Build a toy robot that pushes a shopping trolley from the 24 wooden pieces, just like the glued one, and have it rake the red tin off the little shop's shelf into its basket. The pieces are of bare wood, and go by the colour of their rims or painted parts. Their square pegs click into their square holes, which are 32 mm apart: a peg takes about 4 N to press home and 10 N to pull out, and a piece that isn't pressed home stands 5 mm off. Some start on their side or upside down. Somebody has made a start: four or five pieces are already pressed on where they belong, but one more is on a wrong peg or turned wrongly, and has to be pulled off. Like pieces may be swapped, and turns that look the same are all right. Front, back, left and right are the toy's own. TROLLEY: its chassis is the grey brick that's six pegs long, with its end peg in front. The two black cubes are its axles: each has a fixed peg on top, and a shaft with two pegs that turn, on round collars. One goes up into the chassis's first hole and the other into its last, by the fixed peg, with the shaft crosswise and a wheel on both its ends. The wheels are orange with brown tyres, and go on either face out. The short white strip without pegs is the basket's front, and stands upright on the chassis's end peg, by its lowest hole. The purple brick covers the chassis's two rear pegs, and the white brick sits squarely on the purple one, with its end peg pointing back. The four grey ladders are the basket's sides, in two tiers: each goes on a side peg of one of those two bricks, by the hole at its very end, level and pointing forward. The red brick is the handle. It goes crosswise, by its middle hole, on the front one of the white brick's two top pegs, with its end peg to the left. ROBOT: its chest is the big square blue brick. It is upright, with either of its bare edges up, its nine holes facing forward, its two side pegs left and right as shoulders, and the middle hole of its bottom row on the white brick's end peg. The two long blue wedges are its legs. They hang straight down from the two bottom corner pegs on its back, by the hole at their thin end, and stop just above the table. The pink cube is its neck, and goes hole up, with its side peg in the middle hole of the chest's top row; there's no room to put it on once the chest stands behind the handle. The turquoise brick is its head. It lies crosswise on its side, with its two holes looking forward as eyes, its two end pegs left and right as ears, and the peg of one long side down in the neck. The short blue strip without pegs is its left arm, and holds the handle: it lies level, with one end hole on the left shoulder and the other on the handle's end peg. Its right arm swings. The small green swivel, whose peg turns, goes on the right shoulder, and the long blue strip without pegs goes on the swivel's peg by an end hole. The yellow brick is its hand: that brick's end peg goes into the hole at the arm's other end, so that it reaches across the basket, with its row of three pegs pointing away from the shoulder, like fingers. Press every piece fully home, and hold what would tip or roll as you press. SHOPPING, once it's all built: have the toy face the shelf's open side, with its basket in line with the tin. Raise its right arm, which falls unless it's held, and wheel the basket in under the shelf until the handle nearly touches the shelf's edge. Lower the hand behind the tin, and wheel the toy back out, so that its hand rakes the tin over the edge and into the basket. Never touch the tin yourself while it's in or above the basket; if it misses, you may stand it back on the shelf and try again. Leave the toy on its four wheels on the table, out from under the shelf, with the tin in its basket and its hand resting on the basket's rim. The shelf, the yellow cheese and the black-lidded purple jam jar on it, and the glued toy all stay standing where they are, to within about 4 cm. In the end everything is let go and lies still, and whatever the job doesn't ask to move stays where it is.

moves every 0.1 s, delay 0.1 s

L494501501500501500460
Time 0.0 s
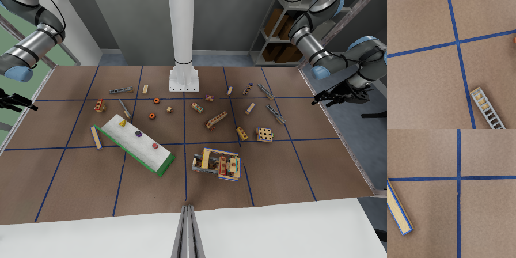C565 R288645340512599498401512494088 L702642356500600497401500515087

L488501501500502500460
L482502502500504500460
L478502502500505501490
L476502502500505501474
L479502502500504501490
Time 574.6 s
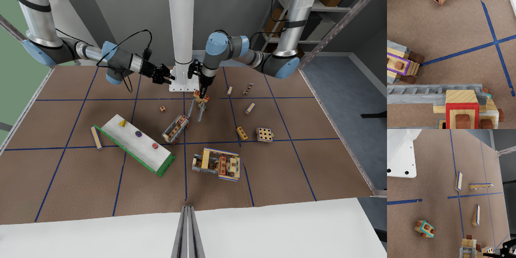C565 R476630389582556508557418492042 L520644372494600504526498596032

R478493495 L491498489497506495490
R477493495 L490498489497506494490
R477493495 L490498489497506494490
R477493494 L490498489497506494490
R481494495 L492499491498505495490
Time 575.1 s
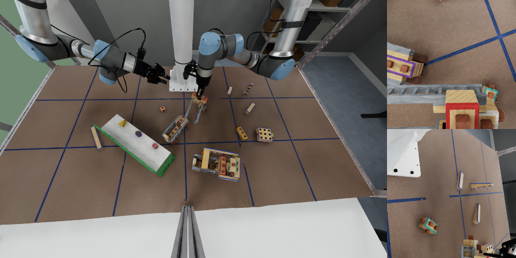C565 R469628387582556508557418492042 L517644369500600501532499595032

R481494495 L491499490498506495490
R480494495 L491499490498506495490
R479493495 L490498489497506495490
R478493495 L490498489497506495490
R478493494 L490498489497506494490
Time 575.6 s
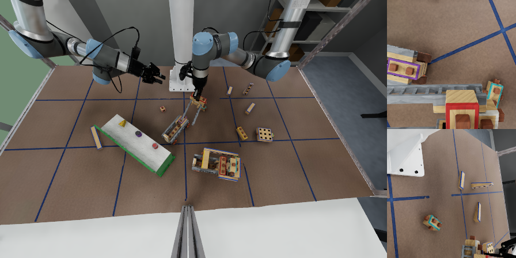C565 R463627385582556508557418492042 L515643366505600499538499593032

R477493494 L490498488497506494490
R477493494 L490498488497507494490
R481494495 L491498490498506495490
R481494496 L490498489498506495490
R480493496 L489498488497506495490
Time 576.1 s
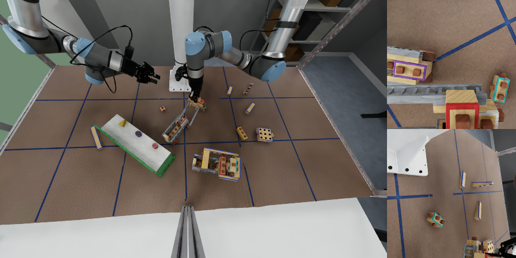C565 R456625384582556508557418492042 L512643363510599496543499590032

R479493495 L488498487497506495490
R479493495 L488498487497506495490
R480493495 L488498487497506495490
R481494495 L489498488497506495490
R483494496 L490498489498505495490
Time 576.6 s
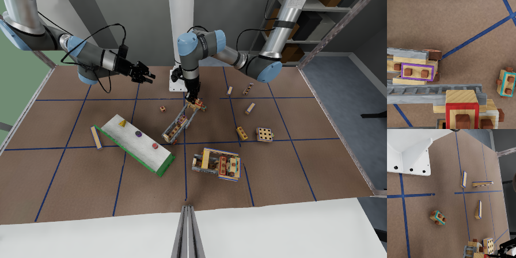C565 R450623382582556508557418492042 L508642360515599492549500587032

R484495496 L490498490498505495490
R487496497 L492499491498504496490
R489497497 L492499492498504497490
R490498497 L493499492498503497490
R491498498 L493498492499503498490
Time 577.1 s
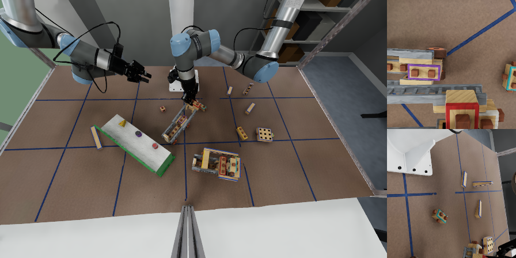C565 R446621381582556508557418492042 L506642357519598489553499585032

R491498498 L493498492499503498490
R492498498 L493498493499502498490
R493499498 L494499493499502498490
R494499498 L494499494
R494499498 L495499494499502498490
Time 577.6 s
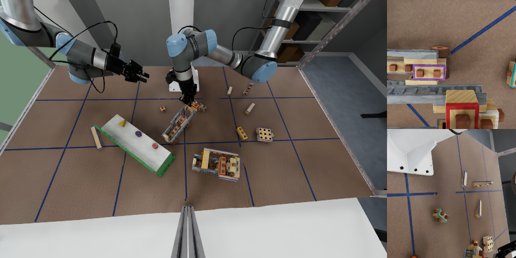C565 R444621381582556508557418492042 L504642355521597488555499584032

R495499498 L495499495
R495499499 L496499495
R496499499 L496499496
R496500499 L496499496499502499490
R496500499 L496499496
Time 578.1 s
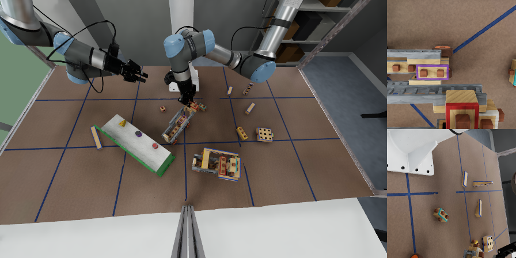C565 R442620380582556508557418492042 L503642354522597487556499583032

R496500499 L496499496
R496500499 L496499496
R496500499 L496499496499501499490
R496499499 L496499496
R496499499 L496499496
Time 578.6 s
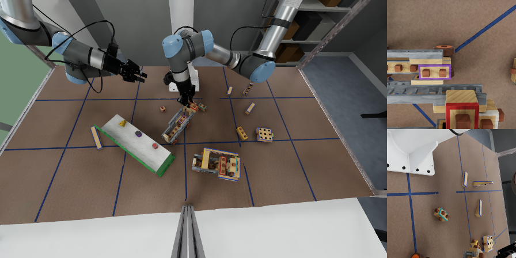C565 R441620380582556508557418492042 L502642353522596486557499582032

R496499499 L496499497499501499490
R497500499 L496499497
R498500499 L497499497
L498499498
L498499499
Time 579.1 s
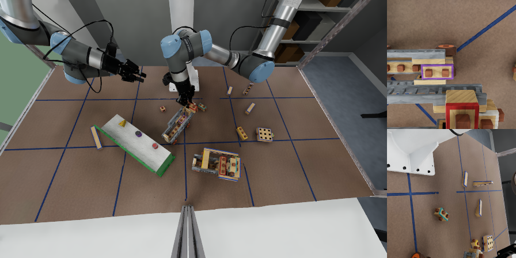C565 R440620380582556508557418492042 L501642352523596485557499582032

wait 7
L496504497
L492507495
L488510493
L484512492
L486510493
